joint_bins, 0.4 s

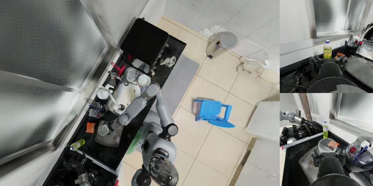R joints -145 -54 100 116 104 -18 19, 478 111 294, 44 70 -57, 84 -54 -1, 90. L joints 117 -1 -64 -85 -78 1 37, 583 427 287, 77 -54 -34, -57 -82 0, 101. Camera 310 -274 1572, 4 -7 -100, -87 -50 0

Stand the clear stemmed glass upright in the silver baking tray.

122 112 128 114 128 130 134 124 128 128 128 128 128 128 128 254
